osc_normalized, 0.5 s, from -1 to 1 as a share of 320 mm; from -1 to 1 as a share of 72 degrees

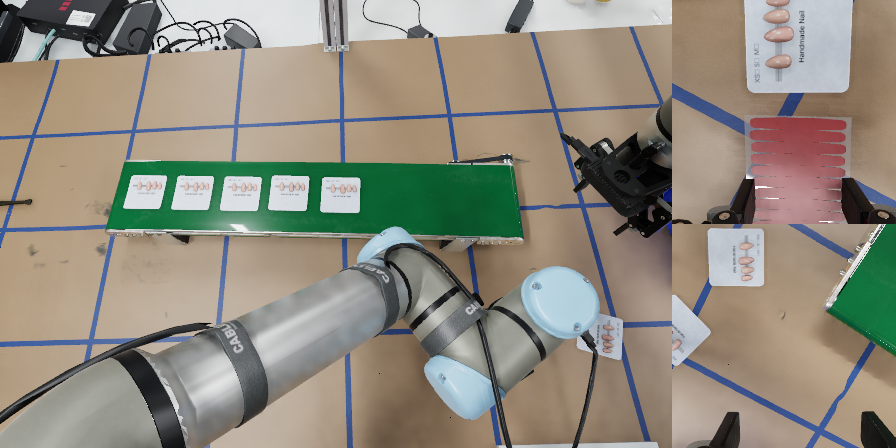R 464 -413 169, -1 1 -100, 88 48 0, 83. L 281 -234 35, 0 0 -100, -88 -48 0, 60. Camera 173 -22 811, 41 4 -91, -2 -100 -5

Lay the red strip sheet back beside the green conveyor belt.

[0.000, 0.000, 0.000, 0.000, 0.000, 0.000, -0.89, 0.004, 0.005, -0.001, 0.000, 0.000, 0.002, -0.14]
